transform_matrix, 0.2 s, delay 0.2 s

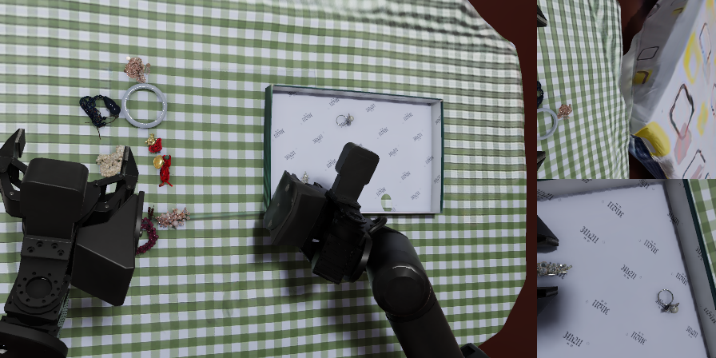R 311 -136 18, 39 -13 -91, -32 -95 0, 37. L 367 229 230, 81 -12 -57, -15 -99 -1, 105. Camera 300 204 867, 3 -31 -95, 0 -95 31
right matrix: 0.865 -0.317 0.388 0.311 -0.290 -0.948 -0.128 -0.136 0.409 -0.002 -0.913 0.018; gripper: 0.037
left matrix: 0.560 -0.151 0.815 0.367 -0.093 -0.988 -0.120 0.229 0.823 -0.009 -0.567 0.230; gripper: 0.105

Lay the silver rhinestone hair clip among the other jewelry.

right matrix: 0.865 -0.317 0.389 0.310 -0.290 -0.948 -0.129 -0.137 0.409 -0.002 -0.912 0.021; gripper: 0.000
